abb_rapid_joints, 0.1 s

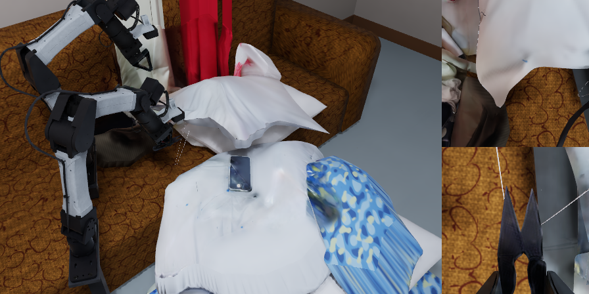R joints 51 102 77 -42 12 24, 290 122 255, 40 16 -90, 40 -92 1, 26. L joints 28 77 99 -83 7 11, 256 293 465, 48 13 -87, 27 -96 1, 98. Camera 219 -908 1144, 18 72 -67, 97 -24 0
T_ROB_R: MoveAbsJ [50.6,102.1,76.6,-41.8,11.8,24.4], vmax, fine, tool0;
T_ROB_R: g_MoveTo 26.5;
T_ROB_L: MoveAbsJ [28.5,76.8,99.2,-83.2,6.7,11.3], vmax, fine, tool0;
T_ROB_L: g_MoveTo 98.2;

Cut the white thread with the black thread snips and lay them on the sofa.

T_ROB_R: MoveAbsJ [49.0,97.2,71.5,-40.8,11.3,22.7], vmax, fine, tool0;
T_ROB_R: g_MoveTo 27.1;
